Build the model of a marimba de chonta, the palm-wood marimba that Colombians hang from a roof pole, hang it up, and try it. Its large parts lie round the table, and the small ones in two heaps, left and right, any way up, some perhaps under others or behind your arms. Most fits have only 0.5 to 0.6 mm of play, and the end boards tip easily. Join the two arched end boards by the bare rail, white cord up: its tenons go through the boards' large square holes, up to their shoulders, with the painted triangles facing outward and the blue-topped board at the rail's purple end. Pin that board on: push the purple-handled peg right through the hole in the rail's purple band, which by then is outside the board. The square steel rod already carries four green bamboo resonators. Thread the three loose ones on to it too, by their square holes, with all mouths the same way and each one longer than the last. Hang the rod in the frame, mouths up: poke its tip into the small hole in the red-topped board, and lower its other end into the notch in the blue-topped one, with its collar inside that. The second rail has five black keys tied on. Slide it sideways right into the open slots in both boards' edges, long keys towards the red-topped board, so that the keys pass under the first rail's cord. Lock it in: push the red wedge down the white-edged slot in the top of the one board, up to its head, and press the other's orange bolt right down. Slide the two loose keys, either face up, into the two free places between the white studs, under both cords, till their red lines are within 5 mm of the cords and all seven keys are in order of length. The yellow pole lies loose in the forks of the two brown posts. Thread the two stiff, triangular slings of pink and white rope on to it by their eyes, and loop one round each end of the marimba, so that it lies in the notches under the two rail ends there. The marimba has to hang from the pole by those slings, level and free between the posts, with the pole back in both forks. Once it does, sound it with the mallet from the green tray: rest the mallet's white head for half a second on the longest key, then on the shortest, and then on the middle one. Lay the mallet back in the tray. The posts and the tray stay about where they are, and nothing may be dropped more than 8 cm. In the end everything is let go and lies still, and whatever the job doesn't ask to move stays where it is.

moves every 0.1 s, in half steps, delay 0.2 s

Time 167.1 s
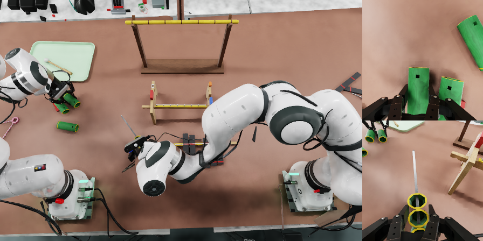C569 R450743316471573562586492551050e569635309 L352758377519598491440504420040e362601312

R504498501
R504498501
R504500501
R504500501
R504500501
R504500501
R504502501493500498500
R502504501489496497500
R502504499483494498500
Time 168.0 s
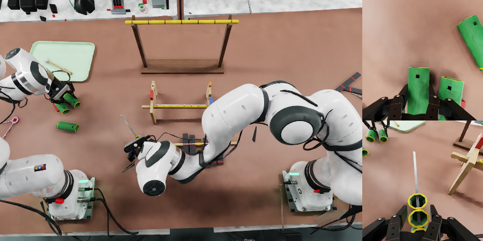C569 R450742316471574561585491551049e570635310 L352758377519598491440504420040e362601312

R501504502481494497500
R502506501479494498500
R504508499479492498500
R503510497479492498500
R505512497479492498500
